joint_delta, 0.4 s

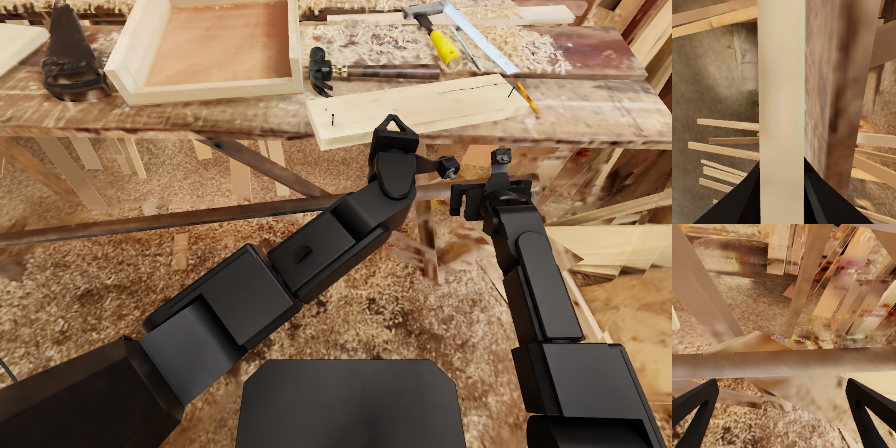R joints -5 8 0 -85 0 0 34, 598 -274 -112, 83 -10 -56, -2 -99 14, 99. L joints 25 0 -53 84 -69 -14 -48, 625 -64 39, 99 -10 -7, -6 5 -100, 24. Torso joints 100. Base. Camera 214 28 412, 49 1 -87, 0 -100 -1

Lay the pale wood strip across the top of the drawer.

L521395552635585420548476 B500500500
